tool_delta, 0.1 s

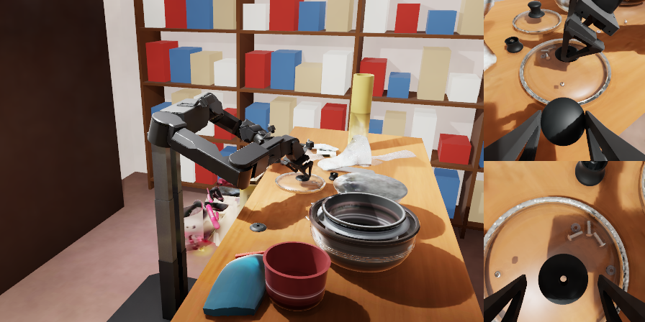R 261 700 1766, 38 88 28, 59 0 -81, 76. L 155 669 1897, 57 50 -65, -75 0 -66, 46. Base. Camera 758, 0 34 94, 100 0 0

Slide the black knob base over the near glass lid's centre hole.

R499501501500500500499 L500500500500500500493 B500500500
